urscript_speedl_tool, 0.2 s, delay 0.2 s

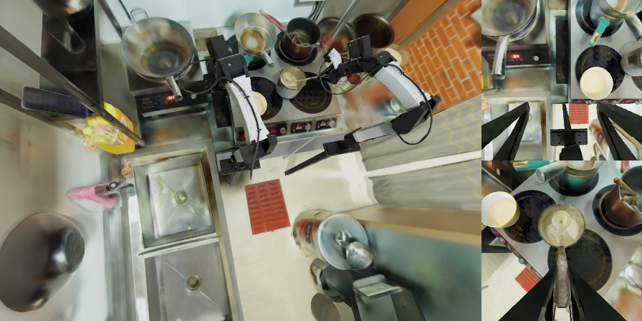R 463 721 606, -45 82 35, 61 0 80, 17. L -10 644 466, -7 90 44, 98 -2 20, 98. Camera 1288, 9 97 23, 100 -9 0

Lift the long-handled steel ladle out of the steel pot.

speedl(in_tool([0.042, -0.082, -0.101, 0.17, 0.07, -0.31]), a=5) # right
rq_move(255) # right
speedl(in_tool([0.000, 0.000, 0.000, 0.00, 0.00, 0.00]), a=5) # left
rq_move(0) # left
